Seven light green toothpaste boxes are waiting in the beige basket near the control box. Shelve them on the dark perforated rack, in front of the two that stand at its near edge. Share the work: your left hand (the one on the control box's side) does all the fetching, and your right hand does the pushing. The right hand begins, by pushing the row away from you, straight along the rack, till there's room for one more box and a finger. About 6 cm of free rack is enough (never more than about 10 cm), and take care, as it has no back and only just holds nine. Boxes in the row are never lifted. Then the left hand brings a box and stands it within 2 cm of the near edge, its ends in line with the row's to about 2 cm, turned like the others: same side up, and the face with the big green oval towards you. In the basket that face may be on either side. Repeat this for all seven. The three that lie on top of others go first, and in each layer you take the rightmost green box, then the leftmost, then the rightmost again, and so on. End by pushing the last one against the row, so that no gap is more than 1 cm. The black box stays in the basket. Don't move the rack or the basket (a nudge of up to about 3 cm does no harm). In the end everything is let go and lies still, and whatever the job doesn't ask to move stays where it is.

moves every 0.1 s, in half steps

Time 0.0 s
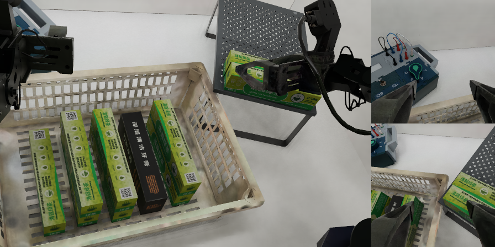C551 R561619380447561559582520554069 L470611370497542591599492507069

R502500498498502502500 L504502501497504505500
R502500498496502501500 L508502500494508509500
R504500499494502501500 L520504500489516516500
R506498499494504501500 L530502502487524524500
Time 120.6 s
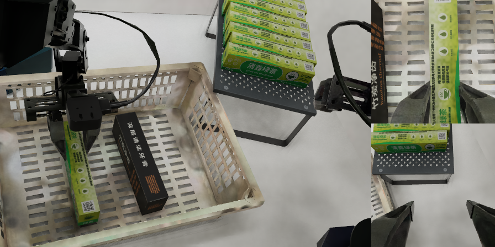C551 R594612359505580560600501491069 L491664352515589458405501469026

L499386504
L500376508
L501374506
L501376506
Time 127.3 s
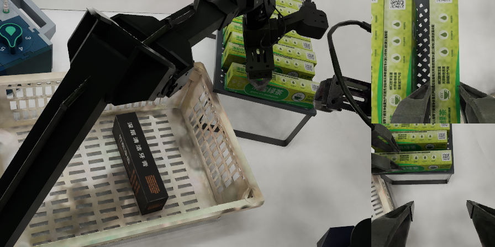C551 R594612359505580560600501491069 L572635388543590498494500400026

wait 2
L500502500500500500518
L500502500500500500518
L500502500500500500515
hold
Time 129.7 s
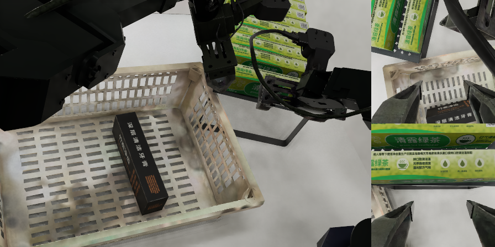C551 R582637375506587549600498492069 L545620373542590507515501401053

R486506538 L439494479500482500505
R494496542 L432496472500480500505
R496494548 L421492468500476498500
R499492536 L439494477500482498500
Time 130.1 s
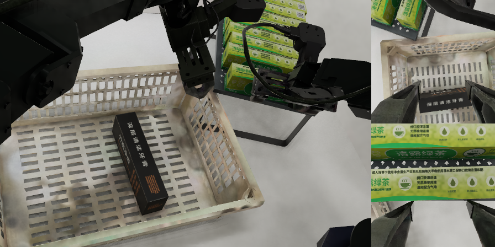C551 R581640380506587548600498492069 L535619367542590512525501403057

R497490534 L443498480500482500500
R497488534 L446500477498484500500
R499486535 L445500479498484500500
R499486533503502505500 L450500484498484500500
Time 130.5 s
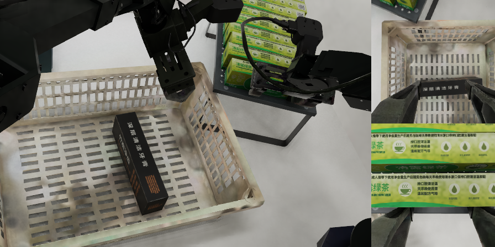C551 R581641385506587548600498492069 L526618362541590515532501405057

R498486528503502505500 L460502488498486500500
R498486520503502505500 L473502492500490500500
R498486512 L476504495500492500500
R498486508 L476506495498492502500
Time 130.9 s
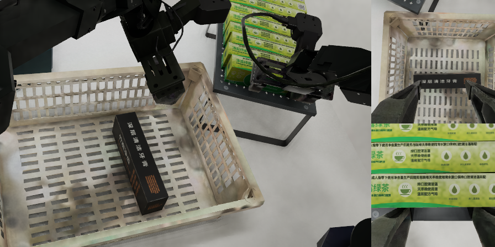C551 R581641387505588548600499492069 L521617360540590518537502407057

R498486508 L476504497498492502500
R498486508 L476504497498492502500
R498486508 L476504495498492500500
R499486506 L476506495498492500500
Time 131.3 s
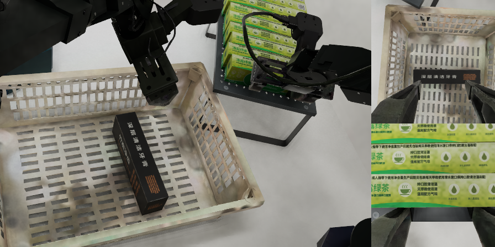C551 R581640388505588548600499491069 L519617358540590519539502408057

R497488505 L480504498498492500500
R497492504 L486506499498494502500
R500494502 L491506502
R500496502 L491508502
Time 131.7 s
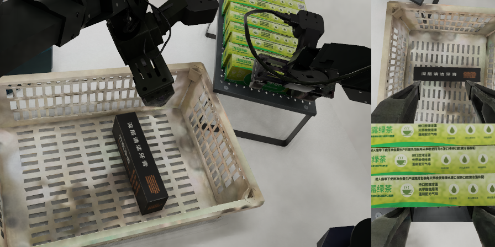C551 R581639388504587549600500491069 L517617358539590519540502409057

L493508503
L493506503
L493506503
L496506501
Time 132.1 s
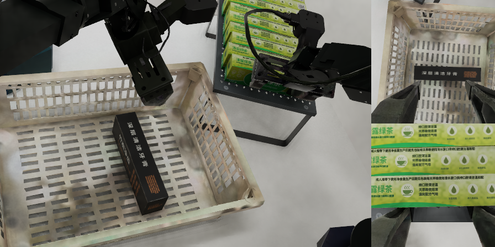C551 R581639388504587549600500491069 L517617358539590520541502409057

L498506502
L498506500
hold
hold
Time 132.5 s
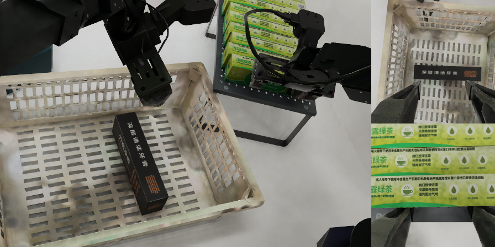C551 R581639388504587549600500491069 L517618358539590519542501409057

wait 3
R505486487502500500500
R512474472504500501500
R524454444506500499500
R534444421505500497500
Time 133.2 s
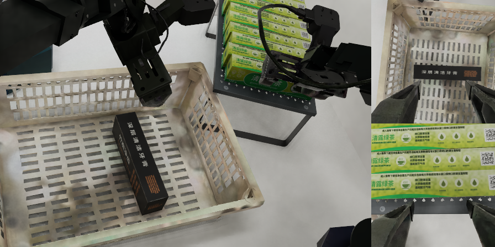C551 R583631384503584553599502490069 L516618358539590519542501409057

R538438406505498497500
R539438398505498495500
R541440400505498495500
R540444402503498495500
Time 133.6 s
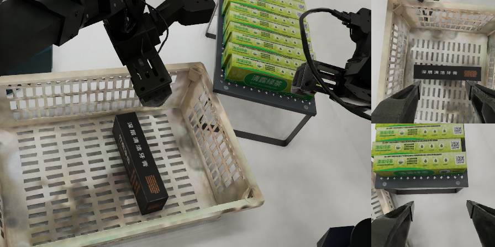C551 R589616369503580559599503490069 L516618358539590519542501409057

R534460421501500494500
R525476440499498494500
R515496466497500493500
R508510483497500493500
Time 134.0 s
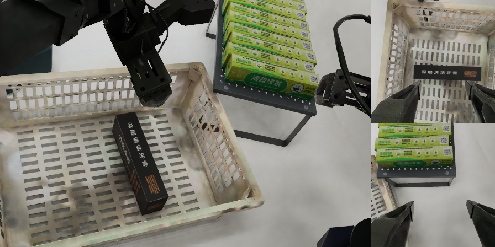C551 R593609360503579561600503491069 L516618358539590519542501409057

R504516493495500495500
R501518494495498495500
R501518494495498493500
R501518496495498493500
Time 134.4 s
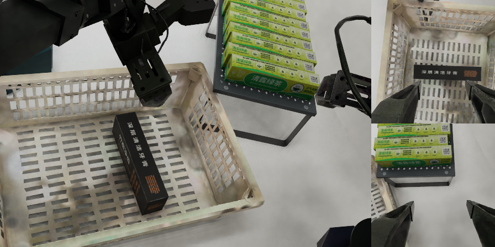C551 R593610360504579561600503491069 L516618358539590519542501409057

R501516496495498495500
R500510498
R500506500
hold
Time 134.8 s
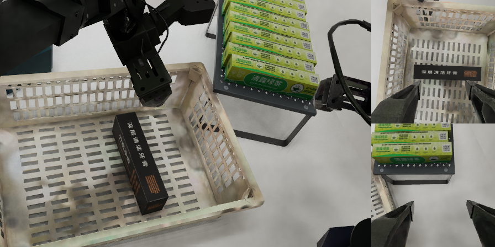C551 R593611359504580560600501491069 L516618358539590519542501409057

hold
hold
hold
hold
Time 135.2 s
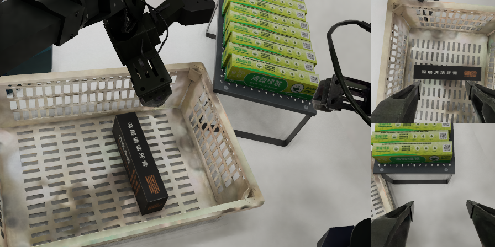C551 R593611359504580560600501492069 L516618358539590519542501409057

hold
hold
hold
hold
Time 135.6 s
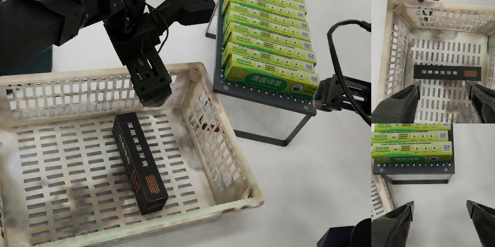C551 R593611359504580560600501491069 L516618358539590519542501409057

hold
hold
hold
hold
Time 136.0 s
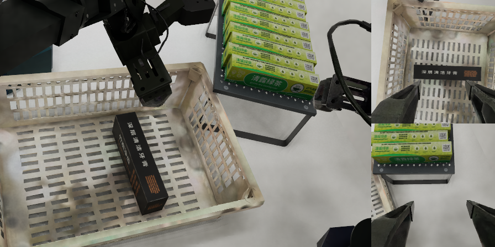C551 R593611359504580560600501491069 L516618358539590519542501409057

done
